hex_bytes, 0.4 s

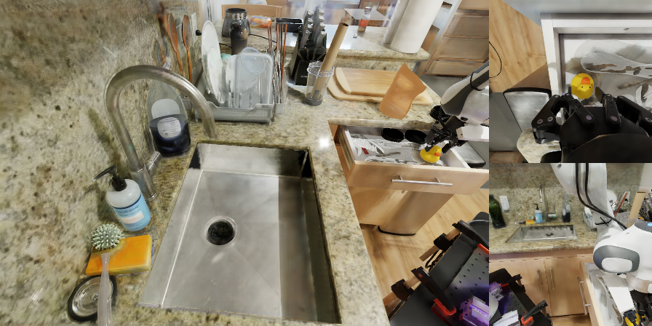R 771 585 719, 1 99 14, -99 0 10, 61. Camera 680, 2 68 73, 100 -2 0

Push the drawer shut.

8028028078037F87FE53D
